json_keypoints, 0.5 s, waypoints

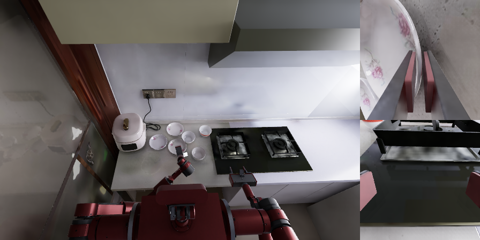R 385 -436 57, 92 -2 -40, -1 -100 2, 91. L 539 -25 27, 62 -1 -78, -77 -20 -61, 7. Camera -119 19 1201, 66 -4 -75, -5 -100 1
{"right": {"points": [275.1, -433.8, 104.5, 385.9, -380.6, 55.8, 384.4, -492.0, 58.2]}, "left": {"points": [464.8, -24.3, 121.5, 528.8, -28.2, 19.2, 549.7, -22.6, 35.6]}}

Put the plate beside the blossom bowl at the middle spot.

{"right": {"points": [274.2, -434.8, 102.6, 385.0, -381.6, 53.7, 383.5, -493.0, 56.2]}, "left": {"points": [465.1, -21.6, 126.0, 531.8, -24.8, 25.8, 547.2, -20.7, 37.9]}}
